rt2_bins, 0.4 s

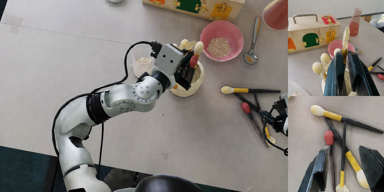R 350 -247 78, 48 41 -77, 54 -83 -11, 39. L 394 21 231, 86 -44 -25, -42 -90 12, 7. Camera 91 54 908, 24 6 -97, 25 -97 0

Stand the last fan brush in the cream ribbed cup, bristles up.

0 127 129 128 128 127 127 134 128 128 129 128 127 128 255
